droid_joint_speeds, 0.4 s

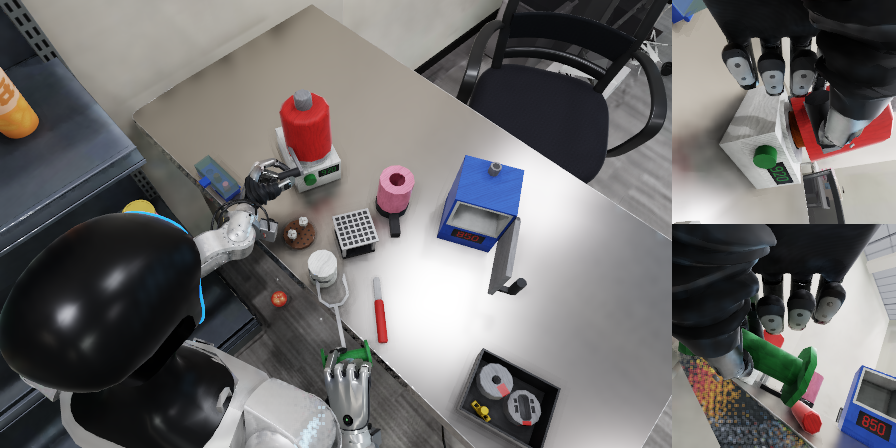R joints 32 -27 20 1 -92 19 -76, 125 -163 31, 69 33 -65, -57 -32 -76, 20, tips 14 -89 135, 12 -122 135, 15 -88 86, 26 -92 78, 38 -100 70. L joints -42 23 -30 -1 -25 28 52, 403 22 107, 63 -78 -1, 77 62 -19, 17, tips 7 88 129, 7 121 128, 11 95 81, 26 99 78, 41 102 69. Camera 1 -184 781, 43 13 -89, 28 -96 0

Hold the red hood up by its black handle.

[-0.03, -0.06, 0.09, 0.01, 0.07, 0.09, -0.01, 1.00, 0.000, 0.000, 0.000, 0.000, 0.000, 0.000, 0.000, 0.000, 0.000, 0.000, 0.000, 0.000, 0.000, 0.000, 0.000, 0.03, -0.02, -0.03, 0.10, 0.04, -0.12, -0.02, 0.90, 0.000, 0.000, 0.000, 0.000, 0.000, 0.000, 0.000, 0.000, 0.000, 0.000, 0.000, 0.000, 0.000, 0.000, 0.000]
